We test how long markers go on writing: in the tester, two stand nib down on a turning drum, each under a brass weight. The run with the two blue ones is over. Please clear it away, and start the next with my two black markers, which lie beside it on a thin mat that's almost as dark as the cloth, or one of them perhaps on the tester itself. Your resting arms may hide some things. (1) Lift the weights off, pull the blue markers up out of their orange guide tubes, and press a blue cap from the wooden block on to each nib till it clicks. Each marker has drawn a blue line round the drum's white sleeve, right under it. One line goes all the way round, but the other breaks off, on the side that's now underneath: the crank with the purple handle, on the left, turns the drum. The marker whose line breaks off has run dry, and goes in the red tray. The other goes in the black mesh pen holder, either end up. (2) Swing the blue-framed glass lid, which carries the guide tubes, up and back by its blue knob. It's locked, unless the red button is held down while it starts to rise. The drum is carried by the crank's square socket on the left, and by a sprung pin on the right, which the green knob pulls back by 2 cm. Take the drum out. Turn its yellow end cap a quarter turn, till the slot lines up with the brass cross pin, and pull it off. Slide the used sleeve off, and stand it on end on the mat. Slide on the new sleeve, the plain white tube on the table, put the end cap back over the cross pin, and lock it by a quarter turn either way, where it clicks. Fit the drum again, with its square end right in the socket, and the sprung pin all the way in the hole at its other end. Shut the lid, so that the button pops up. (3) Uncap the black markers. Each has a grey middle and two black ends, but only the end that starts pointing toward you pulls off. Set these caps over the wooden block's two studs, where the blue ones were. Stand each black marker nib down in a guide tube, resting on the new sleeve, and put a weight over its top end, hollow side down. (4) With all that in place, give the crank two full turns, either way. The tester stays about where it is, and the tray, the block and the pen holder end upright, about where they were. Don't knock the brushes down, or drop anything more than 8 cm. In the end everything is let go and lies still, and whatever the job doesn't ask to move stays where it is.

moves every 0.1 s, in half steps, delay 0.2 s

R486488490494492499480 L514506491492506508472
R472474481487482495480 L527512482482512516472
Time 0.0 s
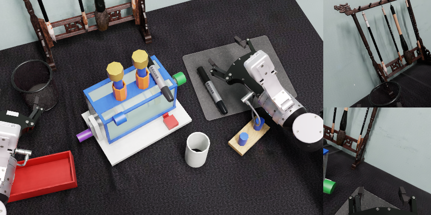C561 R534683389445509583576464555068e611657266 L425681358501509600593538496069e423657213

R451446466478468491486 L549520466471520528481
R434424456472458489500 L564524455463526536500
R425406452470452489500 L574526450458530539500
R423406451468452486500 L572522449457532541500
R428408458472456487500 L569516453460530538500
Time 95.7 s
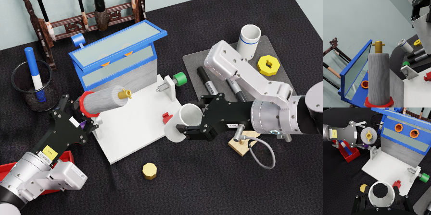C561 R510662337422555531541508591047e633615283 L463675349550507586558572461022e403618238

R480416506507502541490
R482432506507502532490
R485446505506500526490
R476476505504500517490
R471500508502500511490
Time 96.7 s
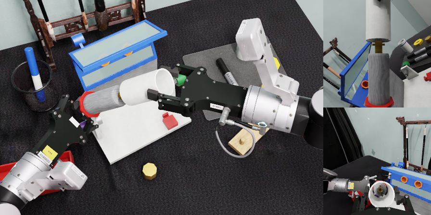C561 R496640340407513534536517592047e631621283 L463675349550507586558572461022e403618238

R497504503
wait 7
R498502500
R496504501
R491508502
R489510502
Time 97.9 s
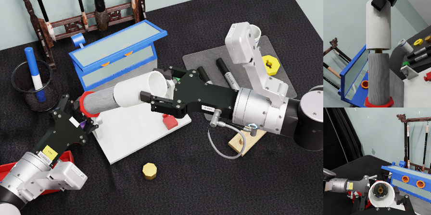C561 R494643341407513535536517592047e629625284 L463675349550507586558572461022e403618238

R489512502
R489512502
R489512502
R489512502
R489510504
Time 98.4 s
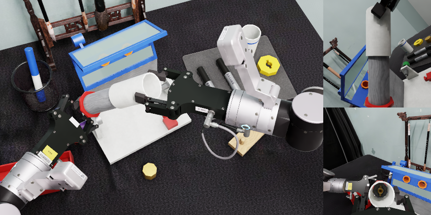C561 R491645341407513534536517592047e627627285 L463675349550507586558572461022e403618238

R487510503
R487510501
R489510502
R489508504
R489508504
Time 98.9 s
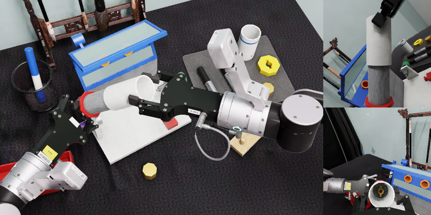C561 R489648342407513535536517592047e624630287 L463675349550507586558572461022e403618238

R487508501
R487508501
R487508503
R489508504
R489508504
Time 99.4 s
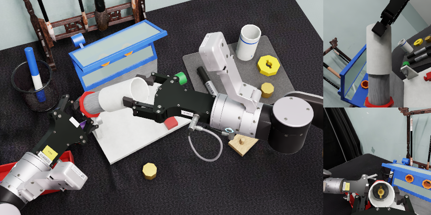C561 R486650342407513535537517591047e622632288 L463675349550507586558572461022e403618238

R489508502
R487508501
R487508503
R487508503
R489508502
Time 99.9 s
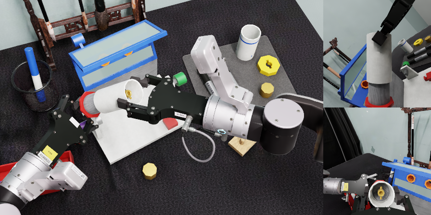C561 R483653343407513535536517591047e619634289 L463675349550507586557572461022e403618238

R489508502
R487508503
R487508503
R489508504
R489508502
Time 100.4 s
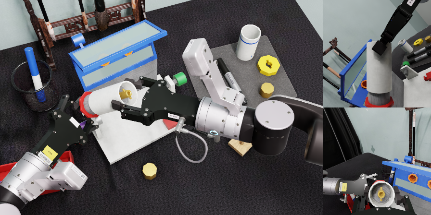C561 R481655344407513535536517591047e616636290 L463675349550507586557572461022e403618238

R487508501
R487508503
R487508503
R493504503
R498498501
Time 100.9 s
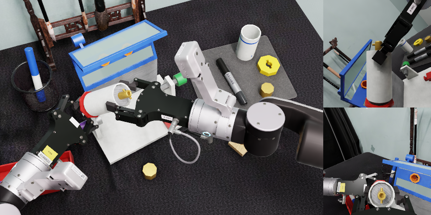C561 R478658344407513535537517591047e614637290 L463675349550507586557572461022e403618238

hold
hold
R500498500502502500522
R500498500502502500522
R500498500500500500520
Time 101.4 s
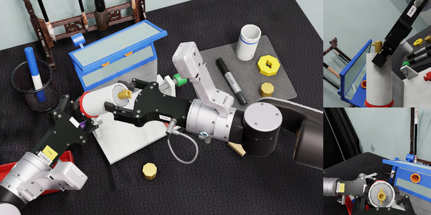C561 R477658344407513535537517591047e613638291 L463675349550507586557572461022e403618238

R499500498500500500506
hold
hold
hold
hold
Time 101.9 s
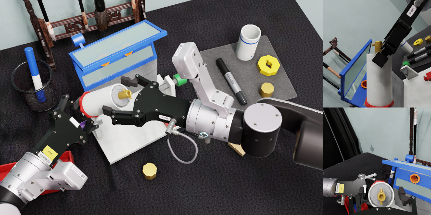C561 R477658345407513535537517591067e614637291 L463675349550507586557572461022e403618238

hold
R518488494
R538476488
R562466488
R573464486
R577486504496508493500
R575510520491514488500
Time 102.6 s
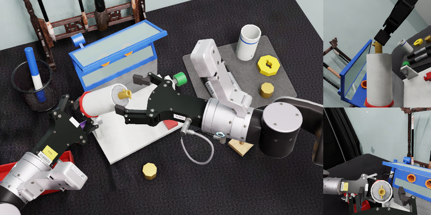C561 R485652342407512535537517591067e620633288 L463675349550507586558572461022e403618238

R586540543484522480500
R600556563481528475500
R609564571480530473500
R611566571480532473500
R614564576480532471500
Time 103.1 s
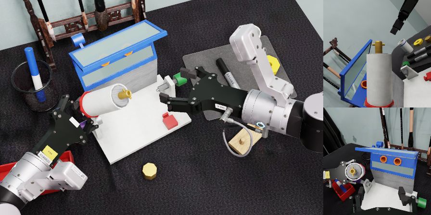C561 R507659351417530548554520581067e631623282 L463675349550507586558572461022e403618238

R612562576480532471500
R613556580482532473500
R611556578482532473500
R611556578482534473500e485518511
R606554574482532473500e477526519
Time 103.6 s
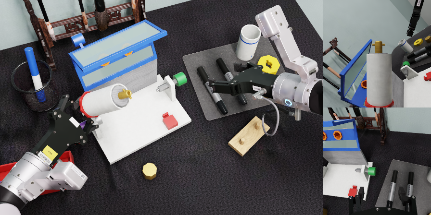C561 R535677369444559558579517559067e633619281 L463675349550507586558572461022e403618238

R595556566481530477500
R589552560482526479500
R570534553487522485500
R557528544489518487500
R538520530492512490500
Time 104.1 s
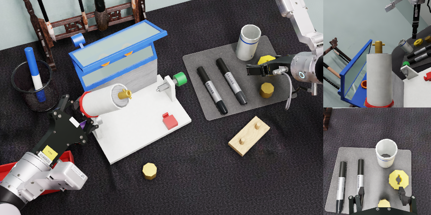C561 R560691385475578558594505535067e628624286 L463675349550507586558572461022e403618238

R526512521496508493500
R512504509
R505500503
hold
hold
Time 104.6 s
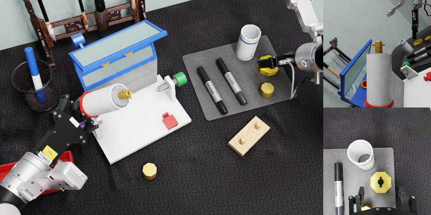C561 R567695390485582555596500527067e624626290 L463675349550507586558572461022e403618238

R500518508
R496536516
R491550520500502500500
R491552522
R492542517
R495530511
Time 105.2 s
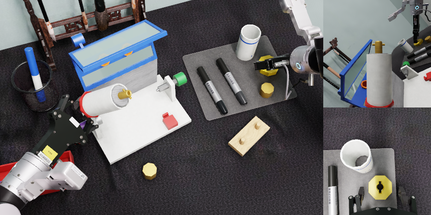C561 R567703393485582556597499526067e620628291 L463675349550507586558572461022e403618238

R499514506
R500504502
hold
hold
R500500502500500502460
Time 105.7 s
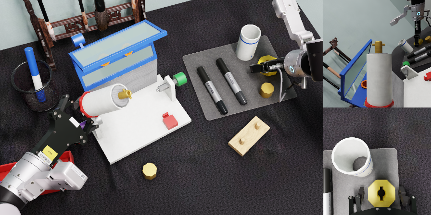C561 R566708395486582555597500526067e617630293 L463675349550507586558572461022e403618238

R500500502500500502460
R500498502500500500460
R498500500500500500460
R498500500500500500460
R500500500500500500460
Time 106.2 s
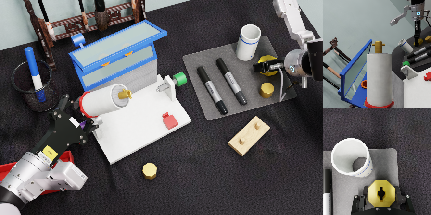C561 R566708395485582555597500526051e617630293 L463675349550507586558572461022e403618238

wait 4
R500480500
R500458500
R487438493505496505490
R475434484508492508490
R448436461511484515490
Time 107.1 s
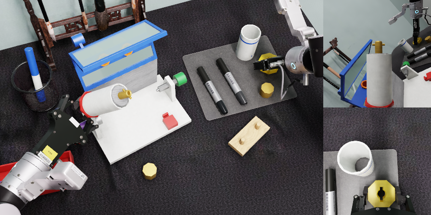C561 R565703395484582555596501527051e619629292 L463675349550507586558572461022e403618238

R425442441514476520490
R412442428517472523490
R411442425517472523490
R409440423517470525490
R409440425519470525490
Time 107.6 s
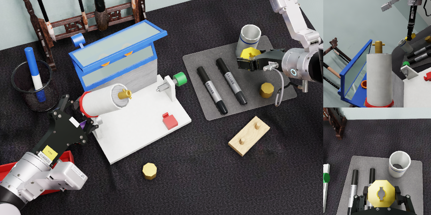C561 R548685384461570561589511544051e627624286 L463675349550507586558572461022e403618238

R409440423517472523490
R407440423517472523490
R407436425519470525490e504514484
R407440425517470525490e498520489
R407442425515472524490
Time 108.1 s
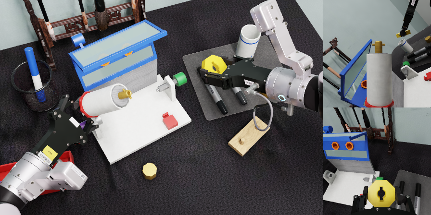C561 R523668366433547557571519568051e632622281 L463675349550507586558572461022e403618238

R405438424517472525490
R414446430515474522490
R423454436514476520490
R438464450510480517490
R448468459507484514490
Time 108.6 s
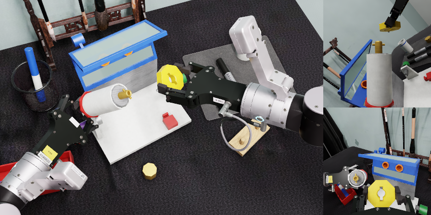C561 R501651349413523544548519586051e629628282 L463675349550507586558572461022e403618238

R456490477506490508490
R459508492505494505490
R467518500
R477518503
R489510504
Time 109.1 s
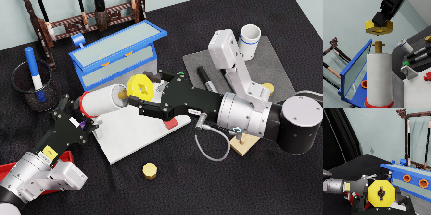C561 R488648342407513536537517591051e624633284 L463675349550507586558572461022e403618238

R496504501
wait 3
R498500501
R493502503502500499490
R491508504
R489510504
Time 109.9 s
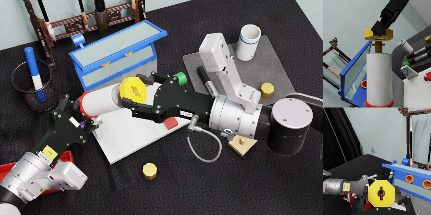C561 R486650342407512535537517591051e621636285 L463675349550507586558572461022e403618238

R491510502
R491508502
R491510502
R491508502
R491508504
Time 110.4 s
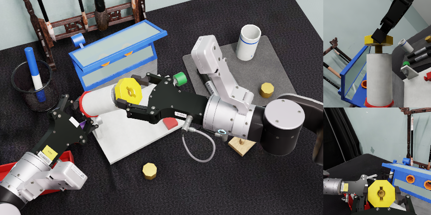C561 R484652343407513535537516591051e619637286 L463675349550507586558572461022e403618238

R489510504
R491508502
R491510502 L504500499
R489512502 L507500497
R490510500 L507500497
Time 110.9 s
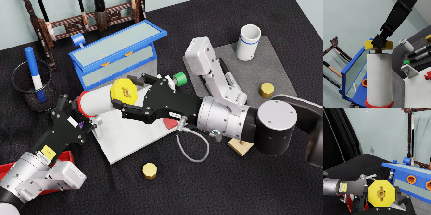C561 R481654344407513536537516591051e617638287 L462675349550507587558572461022e403618238

R496506501 L504500499
R500500500 L507500497
L507500497
L507500497
L507500497
L507500497
L507500497
L505500497
R500500500509492498490 L505500497
R500500500517484496490 L504500499
R498502500532470493490 L504500499
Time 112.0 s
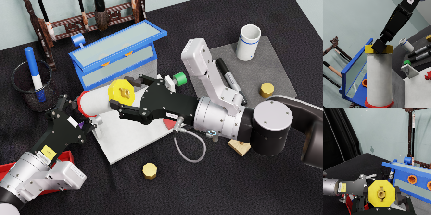C561 R480655344407512535536515592051e615639288 L462675349549507587558572461022e403618238

R498502500545460490490 L504500499
R500502502552454488490
R500502502555452486490
R497500503557452487490
R497500503557450487490
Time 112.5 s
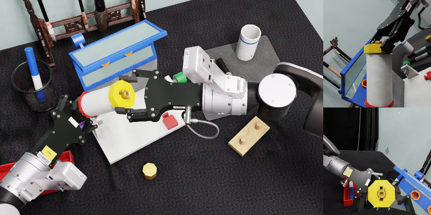C561 R480655342401512507504479598051e612634294 L462675349550507586558572461022e403618238

R497500503555450486490
R495500505555452486490
R495500505550458489490
R495500505544462490490
R497500503533470491490
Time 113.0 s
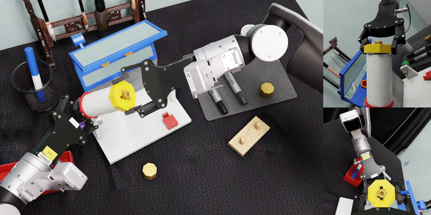C561 R481655341408529473460438567051e600627305 L463675349550507586557572461022e403618238

R495500503528476494490
R497500503519484496490
R497500503513490497490
R497500503507496497490
hold
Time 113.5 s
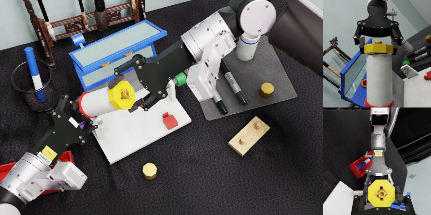C561 R481655341418543462444427539051e590622310 L463675349550507586558572461022e403618238

hold
hold
hold
R498500501500500500516
R498500501500500500516
R498500501500500500514
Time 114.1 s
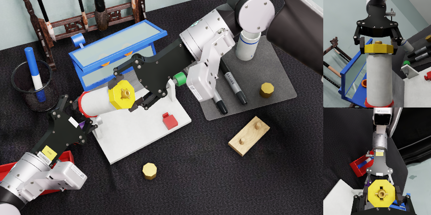C561 R481655341419544462443426536051e590621310 L462675349550507587558572461022e403618238

L491500502
L491500502
L491500502
L493500503
L495500503
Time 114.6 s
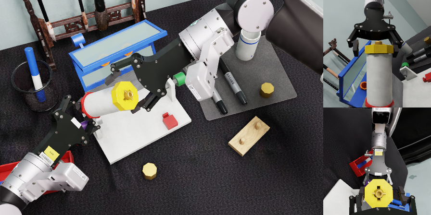C561 R480655341419544462443426536065e589621311 L464675349551507586557572460022e403618238

hold
R519490508
R537480517
R554486533500504500500
R558494540500508500500
